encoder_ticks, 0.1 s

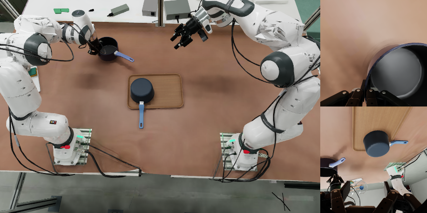R joints 13 17 13 -100 52 108 84, 494 -88 339, -34 70 -63, -94 -27 20, 70. L joints -1 28 -7 -113 3 141 -67, 610 429 80, 2 -1 -100, 83 -55 2, 6. Camera -224 -22 1153, 38 0 -93, 2 -100 1
2196,2241,2200,905,2636,3282,3003,70,2039,2363,1967,761,2078,3649,1283,6

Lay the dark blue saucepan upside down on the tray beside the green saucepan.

2240,2238,2197,944,2568,3339,3069,69,2060,2285,1940,745,2023,3594,1311,0
